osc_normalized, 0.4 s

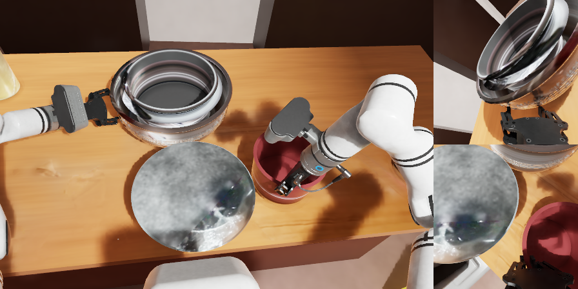R 344 -183 107, 17 16 -97, 74 -68 2, 15. L 625 231 75, 70 -53 -48, -65 -20 -73, 62. Camera 17 18 686, 61 -8 -79, -5 -100 6

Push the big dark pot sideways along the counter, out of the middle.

[-0.194, -0.061, 0.064, -0.039, 0.040, 0.004, -0.15, 0.056, -0.332, 0.003, -0.022, 0.013, -0.053, -1.00]
